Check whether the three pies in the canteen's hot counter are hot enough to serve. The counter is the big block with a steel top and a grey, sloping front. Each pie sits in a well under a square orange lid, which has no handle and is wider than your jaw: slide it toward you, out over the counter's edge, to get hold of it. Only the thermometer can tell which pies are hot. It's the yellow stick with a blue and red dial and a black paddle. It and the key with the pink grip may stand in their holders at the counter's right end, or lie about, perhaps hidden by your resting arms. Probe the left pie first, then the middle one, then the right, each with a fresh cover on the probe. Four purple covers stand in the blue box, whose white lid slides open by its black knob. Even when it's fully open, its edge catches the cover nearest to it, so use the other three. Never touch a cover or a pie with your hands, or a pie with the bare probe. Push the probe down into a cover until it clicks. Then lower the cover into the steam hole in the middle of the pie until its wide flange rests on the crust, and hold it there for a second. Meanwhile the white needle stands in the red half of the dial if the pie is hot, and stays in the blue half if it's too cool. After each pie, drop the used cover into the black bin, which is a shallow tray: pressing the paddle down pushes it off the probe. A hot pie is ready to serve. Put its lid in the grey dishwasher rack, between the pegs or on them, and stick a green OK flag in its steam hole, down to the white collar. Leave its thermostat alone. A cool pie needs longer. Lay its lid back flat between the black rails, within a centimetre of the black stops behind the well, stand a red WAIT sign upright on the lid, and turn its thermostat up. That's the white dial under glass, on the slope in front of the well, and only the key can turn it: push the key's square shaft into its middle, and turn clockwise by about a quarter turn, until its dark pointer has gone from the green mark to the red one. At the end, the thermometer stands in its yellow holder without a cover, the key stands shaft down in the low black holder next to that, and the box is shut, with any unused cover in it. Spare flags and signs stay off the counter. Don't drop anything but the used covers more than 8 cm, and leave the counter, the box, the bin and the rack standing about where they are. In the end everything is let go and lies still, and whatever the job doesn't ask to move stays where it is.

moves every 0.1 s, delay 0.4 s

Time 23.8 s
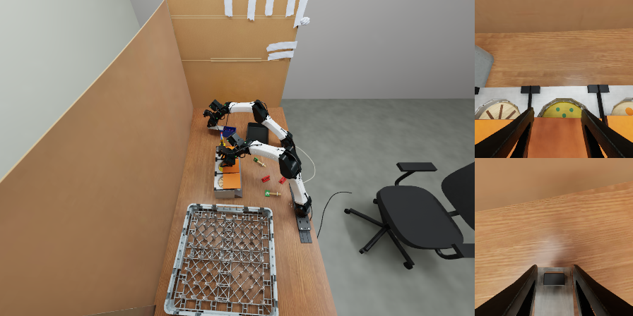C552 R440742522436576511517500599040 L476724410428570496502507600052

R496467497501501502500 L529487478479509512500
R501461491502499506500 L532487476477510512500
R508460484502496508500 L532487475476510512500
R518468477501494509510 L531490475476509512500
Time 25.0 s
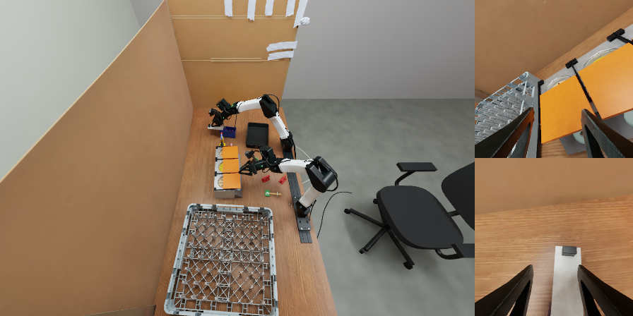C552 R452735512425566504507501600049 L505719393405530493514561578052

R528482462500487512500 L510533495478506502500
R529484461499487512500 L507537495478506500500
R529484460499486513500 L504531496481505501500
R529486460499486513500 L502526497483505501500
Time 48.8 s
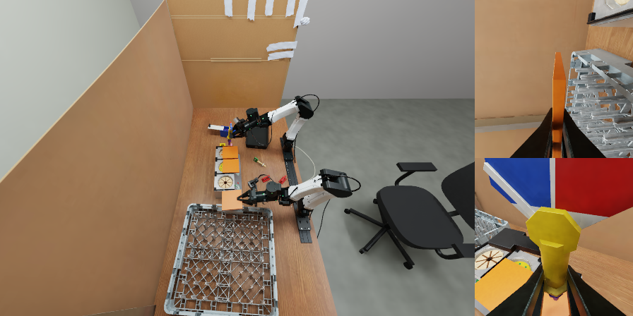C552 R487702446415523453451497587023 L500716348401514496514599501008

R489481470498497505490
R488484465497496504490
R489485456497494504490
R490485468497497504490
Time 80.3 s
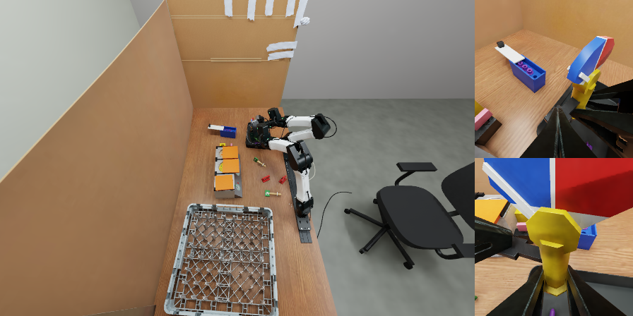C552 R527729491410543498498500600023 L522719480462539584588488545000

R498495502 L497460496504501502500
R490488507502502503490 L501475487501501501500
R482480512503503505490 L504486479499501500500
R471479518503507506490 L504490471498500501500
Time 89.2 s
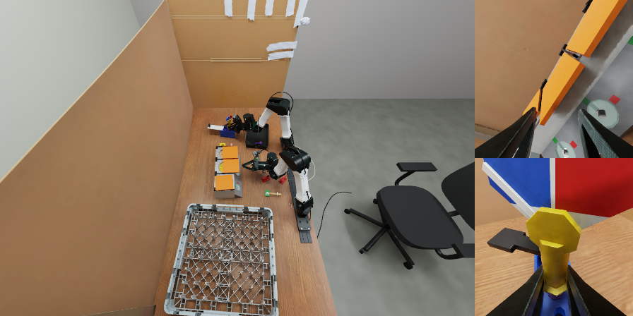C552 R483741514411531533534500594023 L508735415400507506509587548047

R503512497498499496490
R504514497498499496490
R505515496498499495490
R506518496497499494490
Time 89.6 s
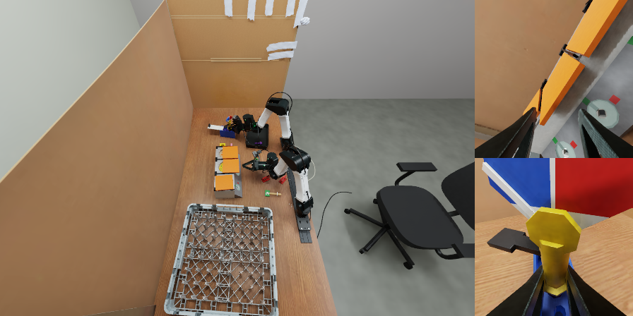C552 R483742514411531533534500594023 L508735415400507506509587548047

R507520496497499494490
R508523495497499493490
R509526495496499492490
R510528494496499491490
R511531494496499490490
R512534494495499490490
R512534494495499490490
R512533493495499490490
R512534493495499489490
R512533494495499490490
R512533494495499490490
R512533494495499490490
R512533494495499490490
R512533494495499490490
R512533494495499490490
R512533494495499490490
R508519496497499493490 L502493500502499500500
R505504498499500497490 L503486499504498499500
R502489501501500501490 L505479498506497499500
R501486502 L505471499510498501500
R500471502503500504490 L505457496516495500500
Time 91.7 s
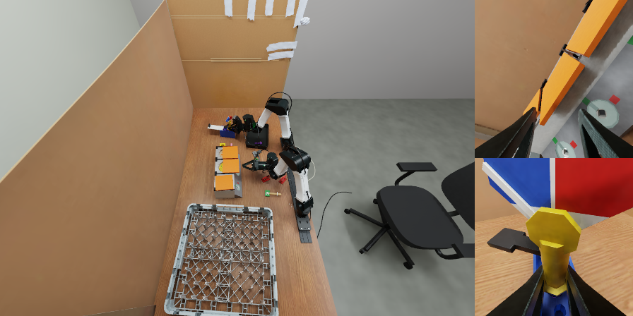C552 R483742514411532533534500594023 L508735415400507506509588547047

R500455503504501507490 L506450493519493496500
R498442504505501510490 L505440486524490495500
R497437504505501511490 L503433484530487497500
R497440503504500509490 L497437486533487496500
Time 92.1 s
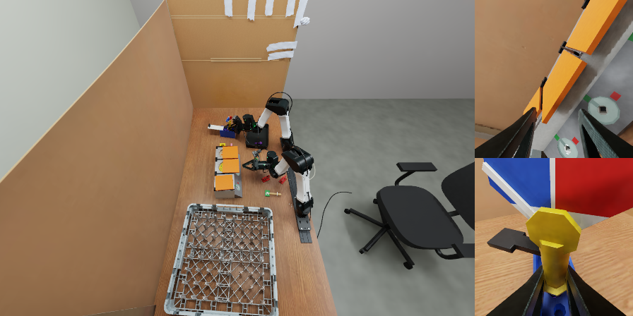C552 R483742513411533532534500594023 L509734414401513504514588546047

R497440503504500507490 L492445488534487495500
R497455501502500504490 L482453487535487494500
R498470500500500502490 L476459488535487494500
R498481500 L469471490532487492500
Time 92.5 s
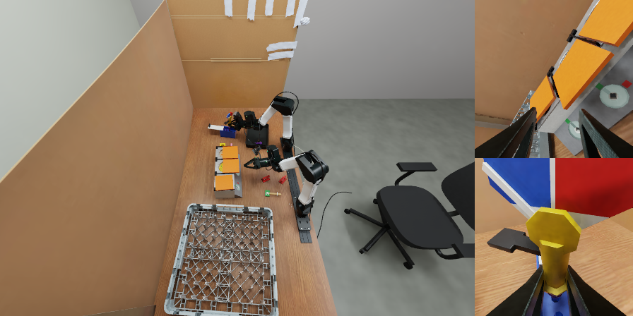C552 R484730513410528533534500594023 L511723407404527496521582554047

R497481500501500503490 L465480493529488491500
R496477501502500505490 L461485495528489491500
R496477501502500505490 L459494496525490489500
R496477502502500505490 L471494501520494493500
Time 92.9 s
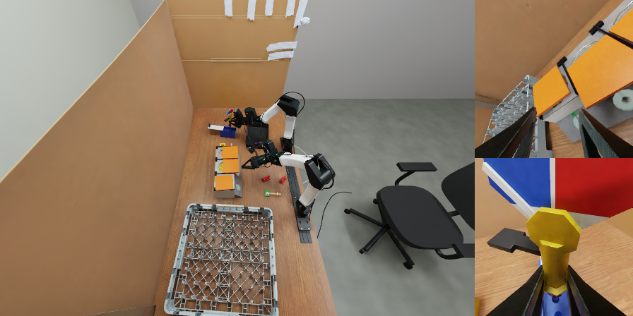C552 R484726513411531533534500594023 L505717399410542487520565573047

R496477502502500505490 L470492502519494494500
R496477502502500505490 L467493500518493493500
R496477502502500505490 L469492500516494495500
R496477502502500505490 L467493498517493494500
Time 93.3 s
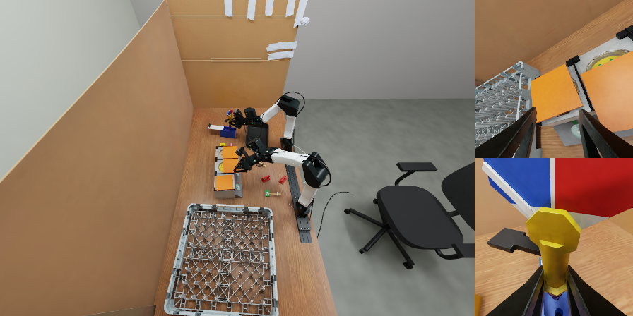C552 R484726512411531532534500594023 L493717394419556485516547587047

R496478502502500505490 L465494498517493492500
R497483502501500504490 L468491499515494495500
R499492501 L467493498516493495500
R499497501 L465494497516493493500
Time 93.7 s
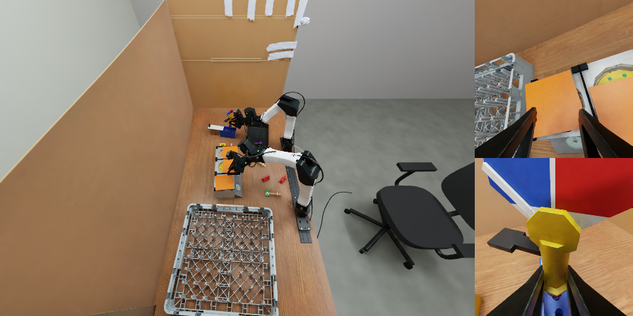C552 R484725513410530533534500594023 L485719391426566487514534593047

R499497501 L468493499515494495500
R500498501 L466495497515493494500
R500498501 L468495498515493493500
R500498501 L469493500514494496500
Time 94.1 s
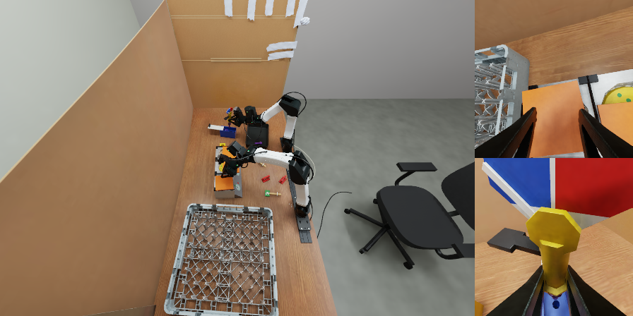C552 R483721513409527533534500594023 L474720388436576489508521598047

R500498501 L475498499512495497500
R500498501 L480500502510496498500
R499498501 L482501503509497499500
R500498501 L487498503506497500500
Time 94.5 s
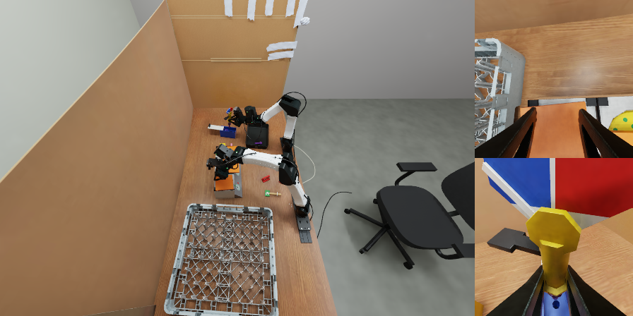C552 R483721513409527533534500594023 L464723384445583493501508600047

R500498501 L493498503504498501500
R500498501 L496497503503499502500
R500498501 L497499503502499502500
R500498501 L499503502
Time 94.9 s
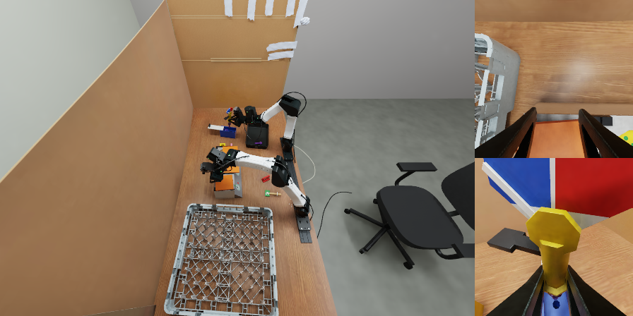C552 R483721513409526533534500594023 L460726383450586498497501600047

R500498501 L500506500
R500498501 L501505500
L501502500
L500497500
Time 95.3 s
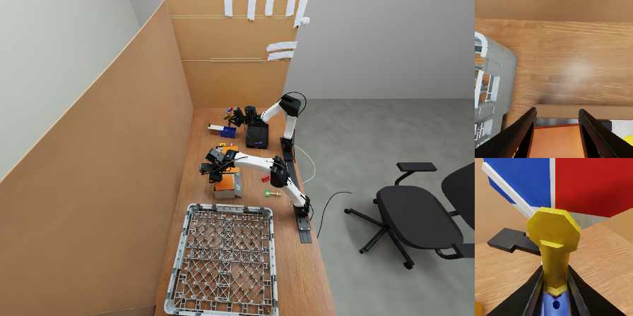C552 R483721513409526533534500594023 L459728384449586499496499600047

L499493501
L498490501
L498490501
L498490501
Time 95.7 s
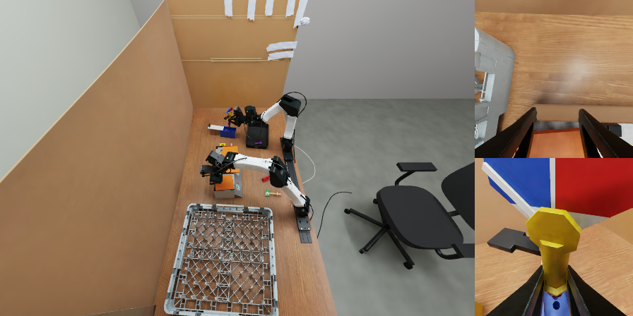C552 R483721513409526533534500594023 L460732384451587498496500600047

L498490501
L499490500
L500491500
L500491500
L500491500
L500491500
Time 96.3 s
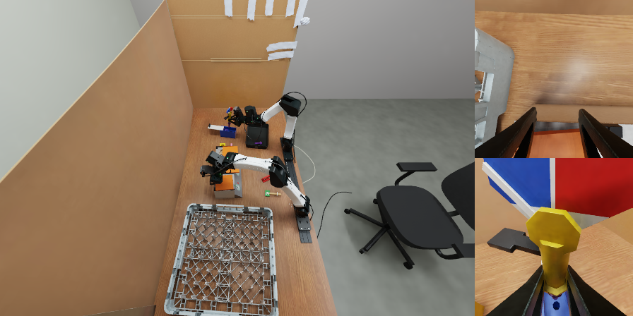C552 R483721513409526533534500594023 L459732384450587498496499600047

L500491500
L500491500
L500491500
L500492500
L500492500
L500492500
L500493500
L500493500
L500493500
L500493500
L500493500
L500493500
L500494500
L500496500
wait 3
L501508499499501499500
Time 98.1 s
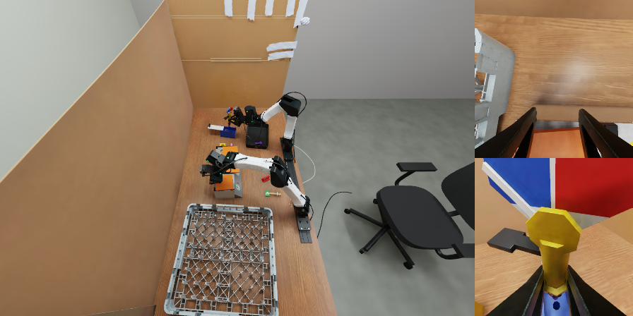C552 R483721513409526533534500594023 L459730384449586499496499600047

L502515499499501498500
L503520498498501498500
L503522498498501498500
L506505500499500501500
L509487503500500504500
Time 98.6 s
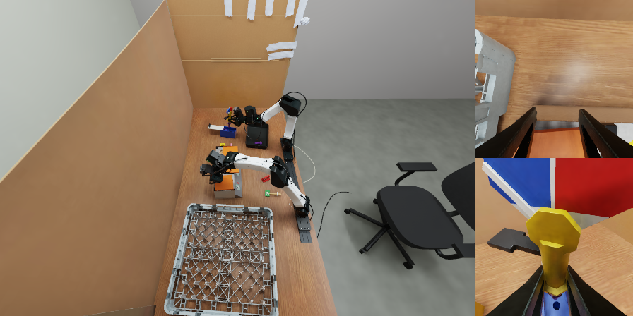C552 R483721513409526533534500594023 L459731384449586499496499600047

L511483503500500504500
L511486502500500503500
L513498503
L514508504
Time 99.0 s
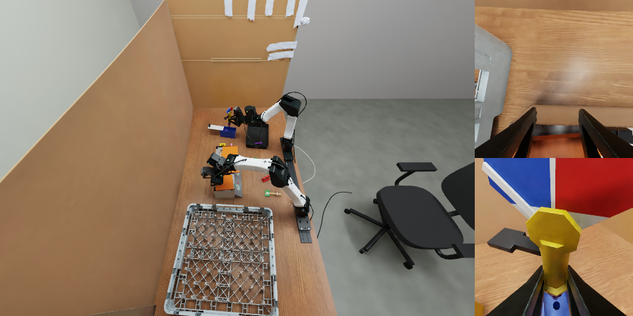C552 R483721513409526533534500594023 L461734383449586499496499600047

L513509504
L512505504
L509505504499500499500
L508507504499501498500
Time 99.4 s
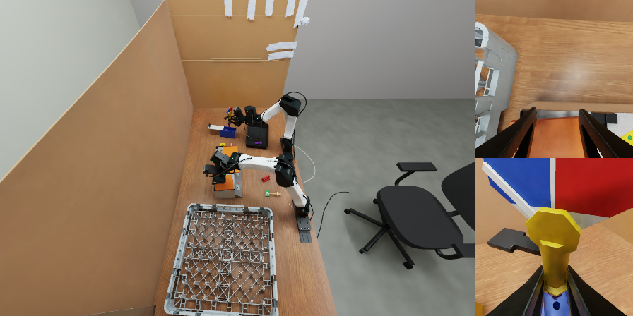C552 R483721513409526533534500594023 L464730383446584499495498600047

L505508504
L504507504
L495502501498500499500
L487499497497500499500
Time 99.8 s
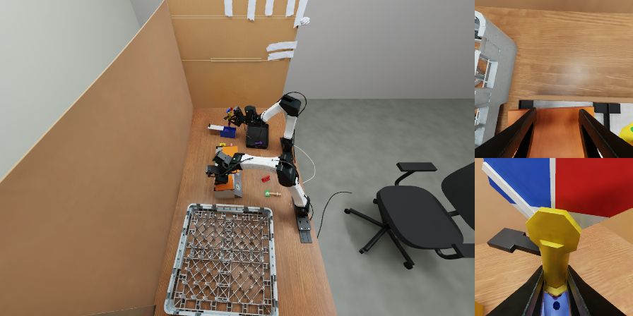C552 R483721513409526533534500594023 L467731383447585499495498600047

L484492497497500500500
L483492498496500499500
L500499486492500495477
L511501477489500494477
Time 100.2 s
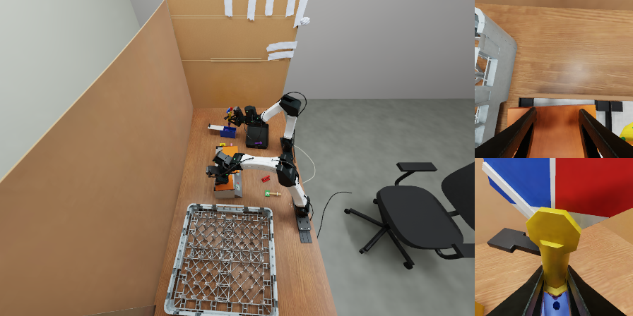C552 R483721513409526533534500594023 L467729383448585499495498600047

L511503479490500495488
L516499474488500495500
L522498469486500493500
L523499469486499493500
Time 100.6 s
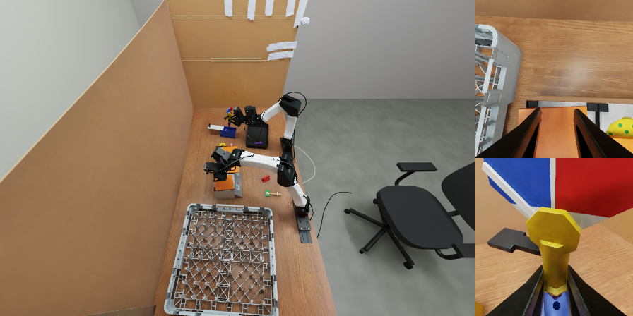C552 R483721513409526533534500594023 L467724381449586496495502600025

L519502471486499494475
L518506475487499494475
L516509477488500494492
L514508480490500495500
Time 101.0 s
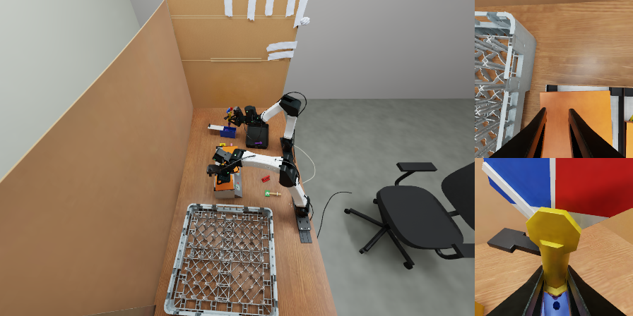C552 R483721513409526533534500594023 L473723374455588486495513599025

L511506483491500496500
L508507487493500496500
L505509490494500496500
L505512491495500495500
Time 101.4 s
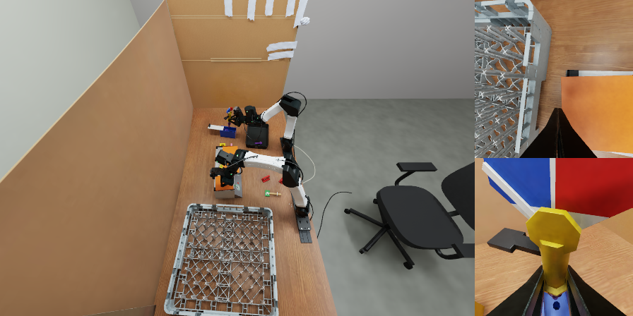C552 R483721513409526533534500594023 L478724369460589478495522597000

L505514492495500495500
L505517493495500494500
L504517493495500494500
L503516494496500495500
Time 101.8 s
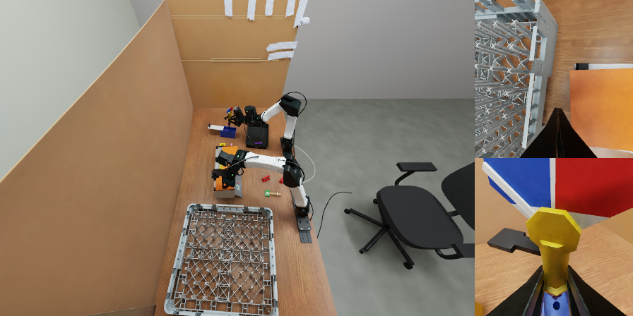C552 R483721513409526533534500594023 L480724367461588474494526597000

L502515494496500495500
L502516495496500495500
L502515495496500496500
L501515495496500496500
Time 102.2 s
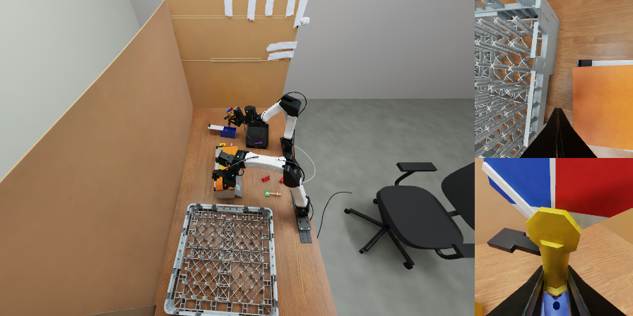C552 R483721513409526533534500594023 L481725367462589473495527596000

L502515495497500495500
L501514495497500496500
L501514496497500496500
L501514496497500496500
L501514495497500496500
L501514495497500496500
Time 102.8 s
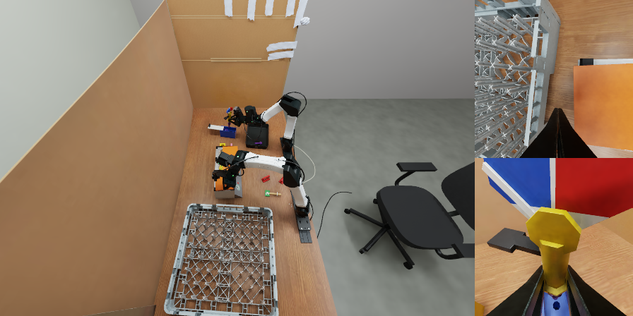C552 R483721513409526533534501594023 L481725366463589473495527596000

L501514496497500496500
L501514496497501496500
L501514495497500496500
L501514495497500496500
L501514496497500496500
L501514496497500496500
L501514496497500496500
L501514496497500496500
L501514496497500496500
L501513496497500496500
L501513496497500496500
L501511497498501497500
L501508497
L500506498
L499504499
L498503499
L498503499
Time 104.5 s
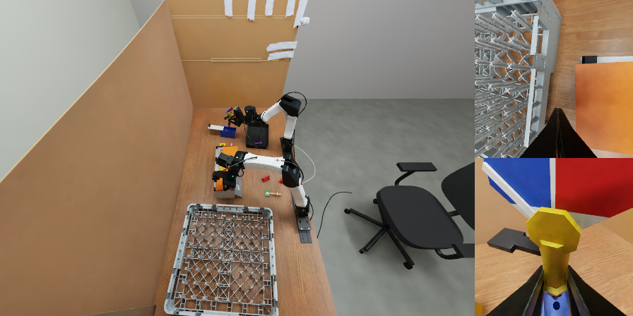C552 R483721513409526533534501594023 L482727366465589471495529596000

L496514510502501497500
L493525520505502494500
L484522529509502496500
L476511536512502499500
L470499541516501503500
L466497547518501506500
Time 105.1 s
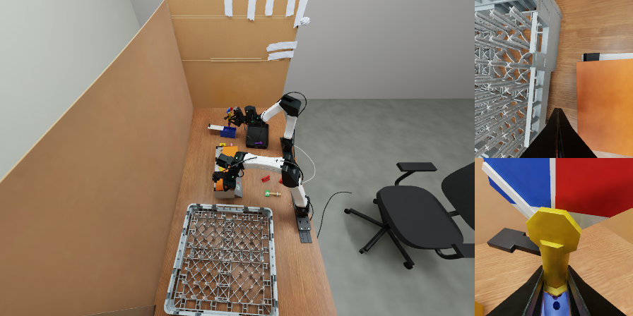C552 R483721513409526533534501594023 L481731366467590471497530595000

L470502552520503505500
L474511562524504504500
L478518566525505502500
L489527546517503498500
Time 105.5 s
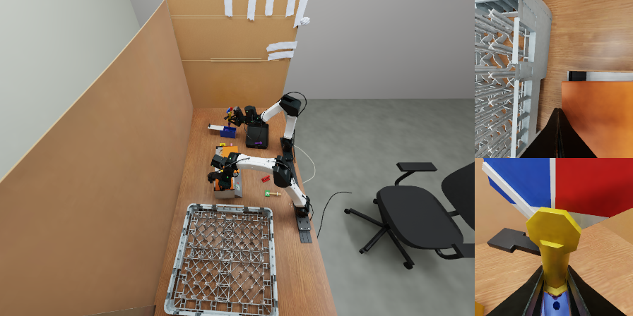C552 R483721513409526533534501594023 L473732369467591473494526596000

L499537531512502494500
L505531522507502493500
L507516518506502497500
L507509516506503499500
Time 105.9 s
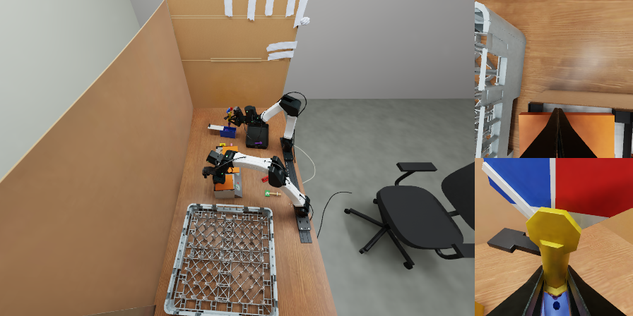C552 R483721513409526533534501594023 L464735382460591491495507600000

L509513515505503497500
L513513514504503496500
L513512513504503495500
L514513513504503494500
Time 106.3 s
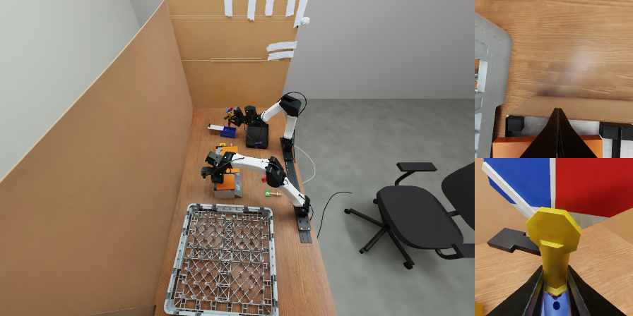C552 R483721513409526533534501594023 L461738385457590495494503600000

L513512513504503494500
L513512513504503494500
L518514515504504493500
L522516516504504492500
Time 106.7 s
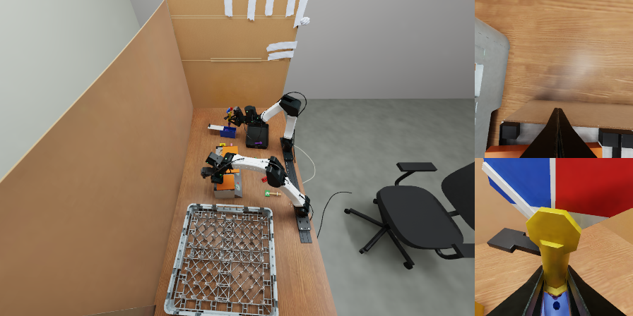C552 R483721513409526533534501594023 L461738385456590496494502600000

L522516517504504491500
L524516517504504491500
L525516517504504491500
L523512513503504491500
L521508509502503492500
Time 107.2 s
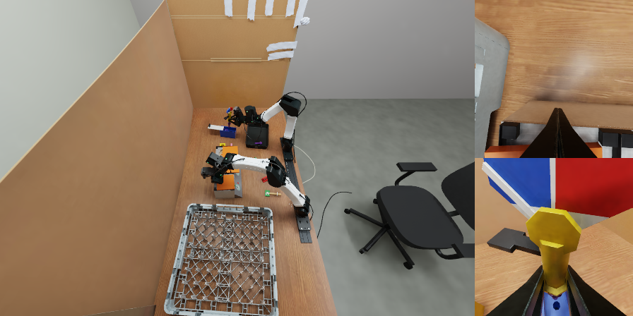C552 R483721513409526533534501594023 L461738385455589496494501600000

L520509509502503492500
L520509510502504492500
L520510510502504492500
L519510510502503492500
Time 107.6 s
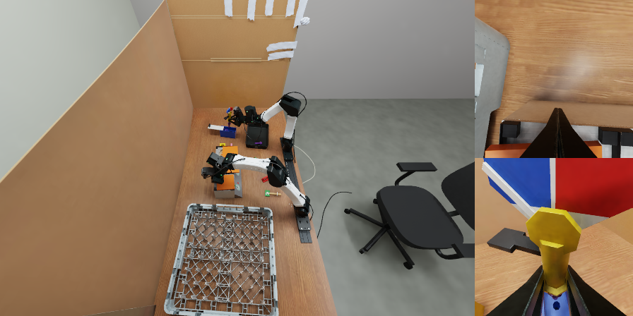C552 R483721513409526533534501594023 L461738385454589496494501600000

L519510510502503492500
L519510511502504492500
L519510511502504492500
L519510510502503492500
L513510508502504491500
L506511506503504490500
L506501506503504491500
L500492509504505495500
L508480498500504497500
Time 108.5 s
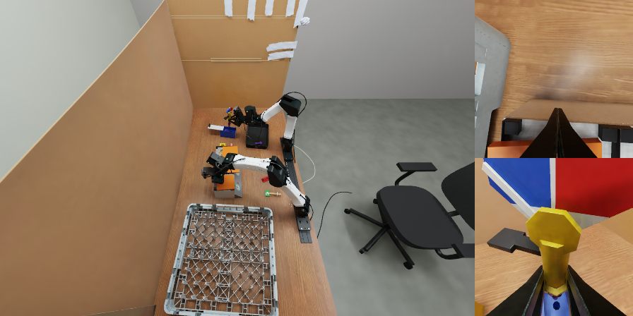C552 R483721513409526533534501594023 L462737384455589496494501600000

L513470487496502499500
L519472476491502499500
L519470471489501501500
L517473471489501502500
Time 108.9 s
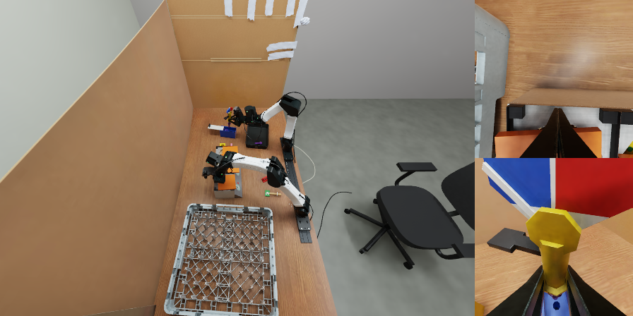C552 R483721513409526533534501594023 L466736384465594497496502600000

L511480480492501502500
L510488483492501501500
L510492484493501501500
L511492485493501501500
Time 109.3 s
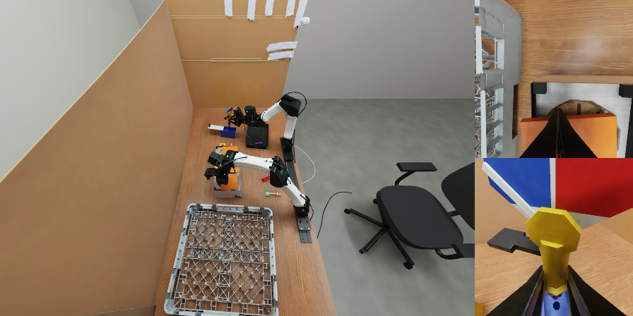C552 R483721513409526533534501594023 L473732377469594487498513599000

L509490486494501502500
L506492488494501502500
L505493490495501502500
L502492490495500503500
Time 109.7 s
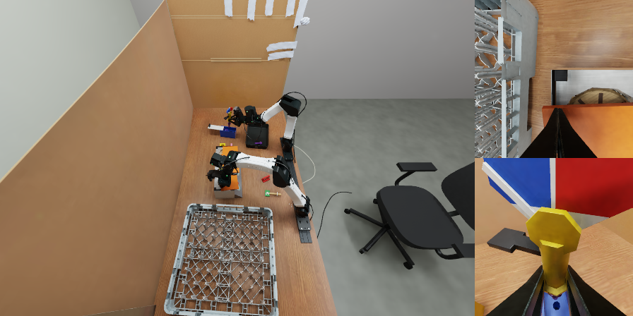C552 R483721513409526533534501594023 L477732372471594480498521598000

L499491490495499505500
L497490490495499506500
L498490491496499505500
L499489494497499504500
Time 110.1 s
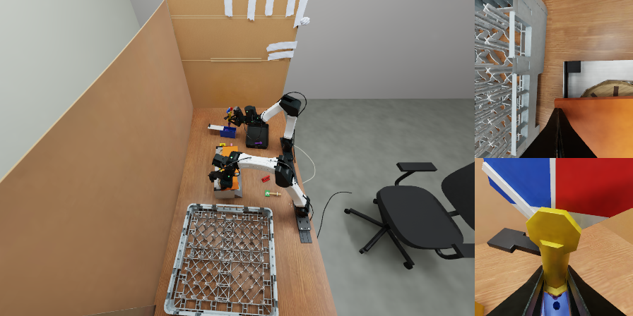C552 R483721513409526533534501594023 L479732369470592475498525597000

L498487497499500504500
L498486498500500504500
L498487499501500504500
L498487499501500504500
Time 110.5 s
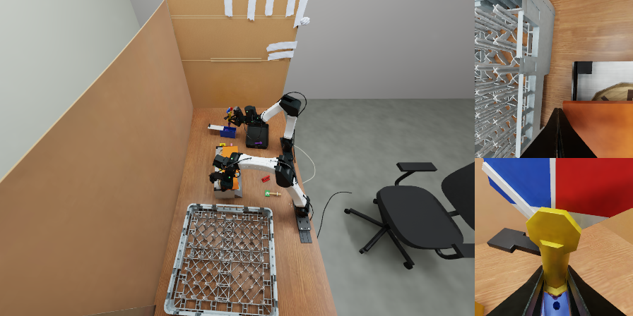C552 R483721513409526533534501594023 L478733367469590470497530595000

L498487499501500503500
L499487499501500503500
L498486500501500504500
L498487500501500504500
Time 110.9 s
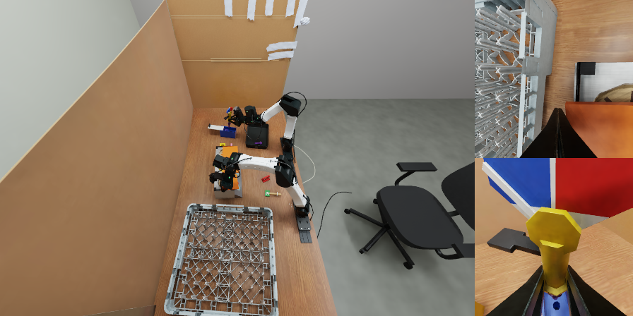C552 R483721513409526533534501594023 L478733367469590470497531595000

L498487499501500503500
L498487499501500503500
L498487500501500504500
L498487500501500504500
L498487499501500503500
L499487499501500503500
L498487500501500504500
L498487500501500504500
L499487500501500503500
L499487500501500503500
L498487500501500503500
L498487500501500504500
L498487500501501504500
L498487500501500503500
L499487500501500503500
L499486500501500503500
L502486502501500505500
L505487504500500507500
L509488505500500508500
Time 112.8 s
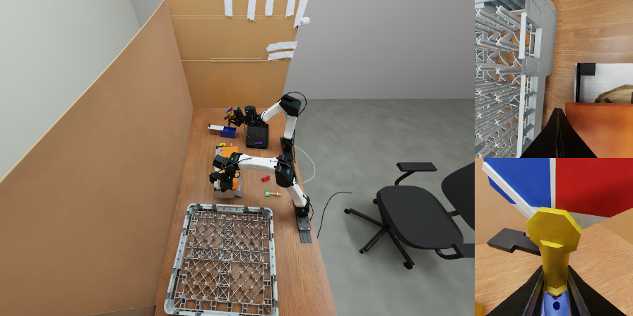C552 R483721513409526533534501594023 L478733367469590470497531595000

L511488505501500508500
L507490511501500505500
L502492514501500503500
L499493514
L498493515501500503500
